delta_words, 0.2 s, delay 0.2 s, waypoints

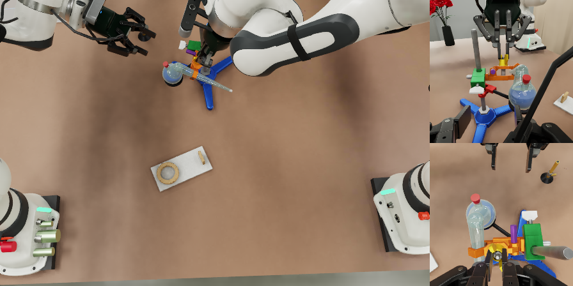R -52 856 562, -38 92 11, 22 -2 97, 16. L -201 877 623, 88 37 -30, -31 -1 -95, 61. Camera 1067, -2 94 34, 100 2 0

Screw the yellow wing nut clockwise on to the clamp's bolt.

R right 5 up 2 near 1 tipnear 4 cw 9 tipleft 1 close 1 L up 1 near 1 tipaway 0 close 1
